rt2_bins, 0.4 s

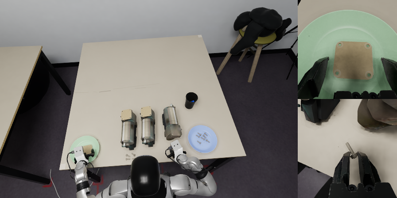R 212 -149 78, 63 24 -74, 37 -93 2, 11. L 254 386 37, 77 13 -63, 17 -98 1, 81. Camera -86 -8 1174, 52 -2 -85, -7 -100 -2

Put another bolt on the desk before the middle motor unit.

0 129 173 119 128 126 141 255 128 128 128 128 128 128 0
